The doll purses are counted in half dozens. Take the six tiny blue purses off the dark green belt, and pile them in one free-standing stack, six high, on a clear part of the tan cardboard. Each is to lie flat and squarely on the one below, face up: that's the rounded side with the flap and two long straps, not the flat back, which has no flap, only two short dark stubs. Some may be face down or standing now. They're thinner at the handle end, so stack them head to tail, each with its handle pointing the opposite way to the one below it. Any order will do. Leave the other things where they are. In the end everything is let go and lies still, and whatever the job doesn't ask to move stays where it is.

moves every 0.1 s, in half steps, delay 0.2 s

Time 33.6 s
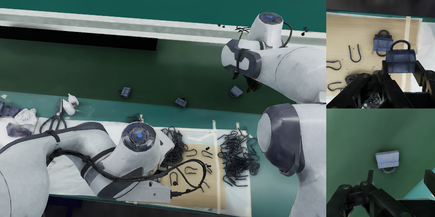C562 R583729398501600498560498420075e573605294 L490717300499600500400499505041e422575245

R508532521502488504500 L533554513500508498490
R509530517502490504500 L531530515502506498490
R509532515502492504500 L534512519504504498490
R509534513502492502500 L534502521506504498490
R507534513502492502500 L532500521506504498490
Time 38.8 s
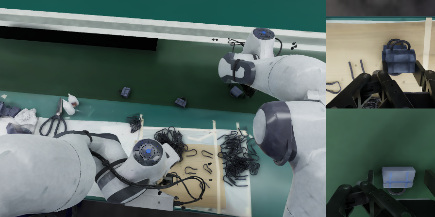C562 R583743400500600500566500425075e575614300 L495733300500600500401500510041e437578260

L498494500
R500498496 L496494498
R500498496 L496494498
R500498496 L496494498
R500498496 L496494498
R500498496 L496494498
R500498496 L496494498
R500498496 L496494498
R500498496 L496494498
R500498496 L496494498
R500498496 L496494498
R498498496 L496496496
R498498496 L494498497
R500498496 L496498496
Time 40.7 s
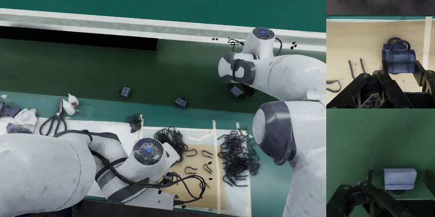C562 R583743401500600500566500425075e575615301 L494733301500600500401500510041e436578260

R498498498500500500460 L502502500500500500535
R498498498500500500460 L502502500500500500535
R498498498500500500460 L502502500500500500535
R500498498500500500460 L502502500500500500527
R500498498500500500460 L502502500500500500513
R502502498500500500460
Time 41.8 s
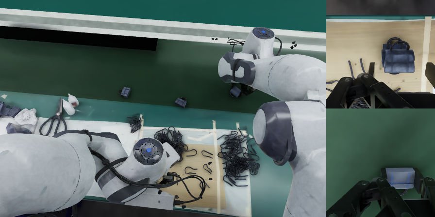C562 R583742400500600500566500425041e575612299 L494732301499600500401499510076e434577257

R491334483500502502490 L495340539500504496500
R472324452500516502490 L481344580499516494500
R453326424500528502490 L468362617499526494500
R428364384500548502490 L455406650496546494500
R407398355500564500490 L450446673496560496500
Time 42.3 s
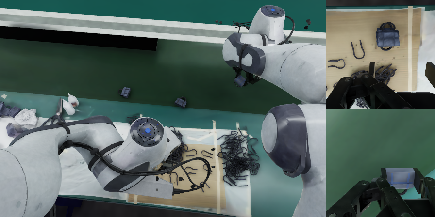C562 R580711396500600499558499419041e573598286 L490705313499600502402498518076e422575247

R392444335500578500490 L450480687496574498500
R387474325502586502490 L452504695496582502500
R387490329504590502490 L457520700496586504500
R388496335506592501490 L459528706495588506500
R382496341508592501490 L460534710495588506500
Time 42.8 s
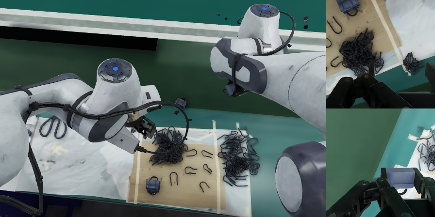C562 R560702366501600497510496401041e568582264 L478697343502600502420500560076e421576254

R377492350508592501490 L460536712495588506500
R369490357508592503490 L463552708496588504500
R368486361510592503490 L465568704494586502500
R362486367510594505490 L473606681494586501500
R355484372509594507490 L478638664492586499500
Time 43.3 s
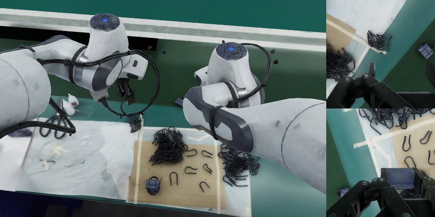C562 R539703339504600496458498409041e565576244 L468699375499600503460497591076e430581273

R351488376509594507490 L493664625492584497500
R347492380509594509490 L504676596494582495500
R350510386509594509490 L516660565498568494500
R352526388507594509490 L520638542497556492500
R374554410507592509490 L518596529499536492500
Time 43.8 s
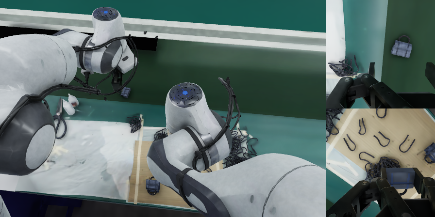C562 R511705310505600498411504455041e562575229 L462724395497600500514500599076e436594295

R394576431505590512490 L514566523499522494500
R423586462503574512490 L510540521499512494500
R441590485499562512490 L508530519499506494500
R456572506495540512490 L507526517499504494500
R463550519495524510490 L505528516499504494500
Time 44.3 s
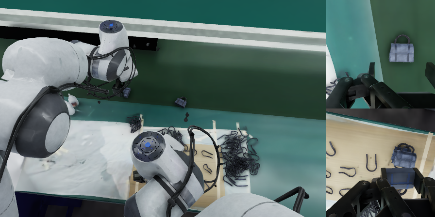C562 R500716296505600502400505500041e559575229 L463731396498600500525501597076e437599301

R466528523497510510490 L505530516499504494500
R466510523499506508490 L505530514499504494500
R462500523501502508490 L505528514
R462496523501502508490 L505524512
R462496521501502508490 L507514507
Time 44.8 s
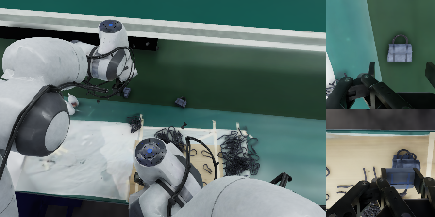C562 R500723296504600500401504509041e556576238 L463733397499600500527500596076e437601302

R464496521501502508490 L506504503
R467500517501500508490 L504496502
R477502512 L502492498
R488506505 L500494496
R496504500 L498496494
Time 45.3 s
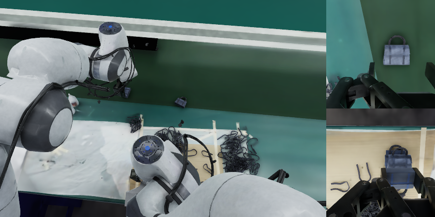C562 R495722299501600501400500510041e556576239 L464735398501600500527500596076e437603304

L498496494
R504498500 L498496494
R504496500 L498496494
R504496500 L498496494
R504496500 L498496494
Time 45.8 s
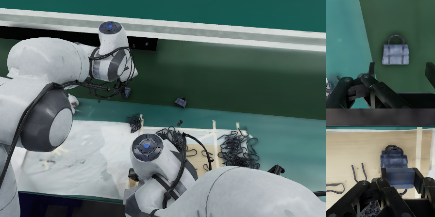C562 R494723299500600500401500510041e555576241 L464735398501600500527500596076e437602304

R504496500 L498496494
R504496500 L498496494
R506496499 L498496494
R506496499 L498496494
R506496499 L498496494
R506496499 L498496494
R506496499 L500498496
R504496500
R504496500
R504496500
R504498498
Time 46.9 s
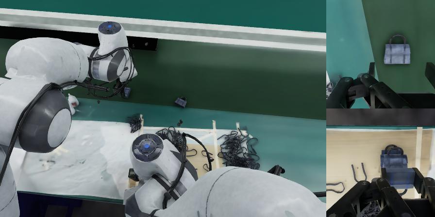C562 R495723299500600500400500510041e555576241 L464734398501600500527500596076e436602304

hold
hold
hold
hold
hold
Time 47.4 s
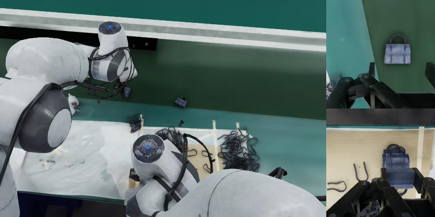C562 R495722299500600501400500509041e555576240 L464734397500600500527500596076e437602304

hold
R498506498 L498508500
R498510498 L500514500
R498520498 L500528500
R498530498498502500490 L500542502
R496536498 L500550504
R494540501 L503554510
R492540503 L505548514
R490536503 L505540516
R490530503 L506530518
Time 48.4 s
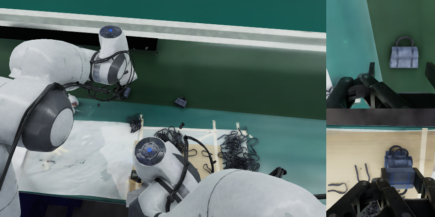C562 R496725298500600501400500509041e555576241 L463740395500600498527502596076e437603305

R490524503 L507522517
R490520505 L508518519
R490520505 L508516519
R490520505 L508516519
R490518505 L508516519
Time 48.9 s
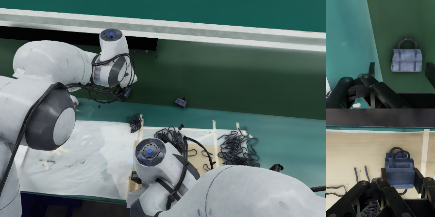C562 R496726298500600501400500509041e555577244 L463741395500600498527502596076e437604306

R490514505 L507516517
R492508505 L505514514
R496502504 L505508510
L504502506
R502496502
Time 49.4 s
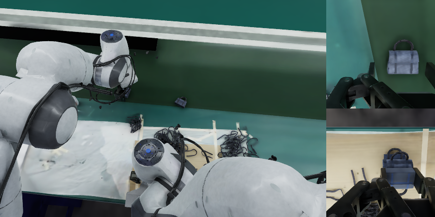C562 R495729299500600499401500511041e554578248 L464743398500600500527500596076e438606307

R504496500 L500496500
R504496500 L498496496
R504496498 L498496496
R504496498 L498498496
R504496498 L498498494
R504496498 L498498494
R504496498 L498498494
R504496498 L498498494
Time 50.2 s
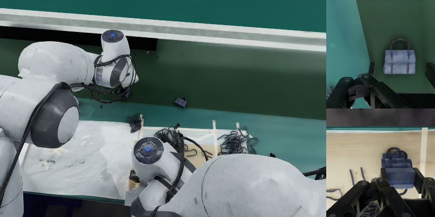C562 R495729299500600499401500510042e554578248 L464743398500600500527500596076e438607307

R504496498 L498498494
R504496498 L498498494
R504496498 L498498494
R504496498 L498498494
R504496498 L498496496
R502498498 L500496496
R502498500 L500496498
L500496498
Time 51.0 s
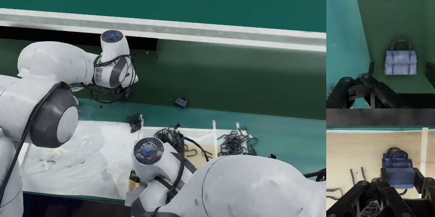C562 R495729299500600500401500510042e554578248 L464743398501600500527500596076e438607307

L500496498
L498496498
L498496498
R500502500500500500534 L498496498500500502460
R500502500500500500534 L500496498500500502460
R500502500500500500534 L500498498500500502460
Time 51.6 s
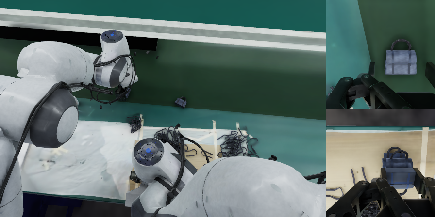C562 R495728299500600500401500510042e554578247 L464743398501600500527500596075e437606307

R500500500500500500528 L500500500500500502460
R500500500500500500516 L500502500500500502460
L500502500500500502460
R500492500 L500492500500500502460
R500482500 L500484500500500502460
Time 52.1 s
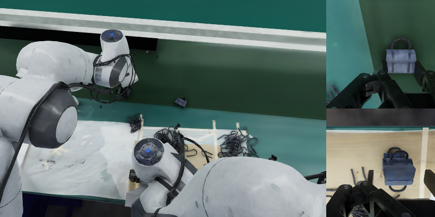C562 R495728299500600500401500510075e554577246 L464742398500600500527500596041e437605307

R500446500 L500448500500500502460
R502410502 L500416500
R518368525 L496368494
R534340547 L491336487
R566358587500500502500 L472322458502490502490
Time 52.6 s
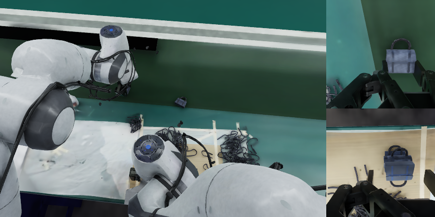C562 R497718301502600500401502512075e557576238 L464731398500600499527501596041e435599301

R590388617500502504500 L456322431502478502490
R604438642497508506500 L431360391502460502490
R610478657495512506500 L410396359502446502490
R599502676492516505500 L405444331502436500490
R580516690490516503500 L410476315502430500490
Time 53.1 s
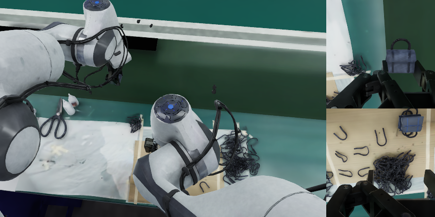C562 R514699320501600504402500518075e562575228 L457704387500600499510501600041e429586284

R543524705488516503500 L448492308504428500490
R516530717488516505500 L484496307506426499490
R487544724488520505500 L535494316508426499490
R469558725490522505500 L573490325510426501490
R461604700490524503500 L607486344510428501490
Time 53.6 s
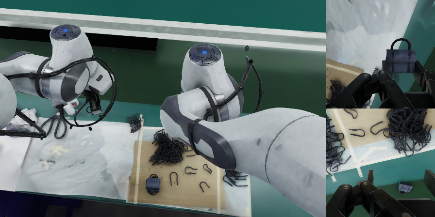C562 R527696353501600504405500531075e562578250 L448702351500600495462504593041e421576257

R461644676490524503500 L627486359512428499490
R469674627490524503500 L642488372510426497490
R474688591492522503500 L648490377509424493490
R479668560496518504500 L651504385507424493490
R485642539498514504500 L649516387507424493490
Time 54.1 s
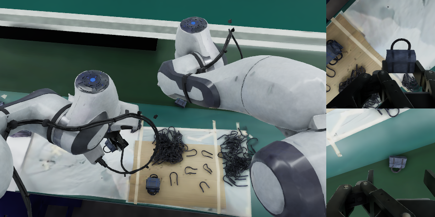C562 R523715379502600500411501545075e561591279 L469703321496600498424499565041e419575237

R490598527500510502500 L633540406505428494490
R492566521 L618562422505430492490
R494540519 L588576452501442490490
R493528517 L568586474497452490490
R495528516 L551572492493468491490
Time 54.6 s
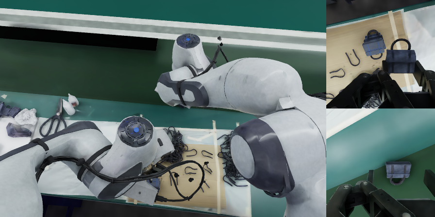C562 R521731382501600500414501551075e558601290 L488709301496600503403495524041e422576233

R497528514 L541554505493480491490
R497530512 L535530513495490492490
R495528512 L533514515497496492490
R495524510 L535502515499498494490
R497516508 L535498515501500494490
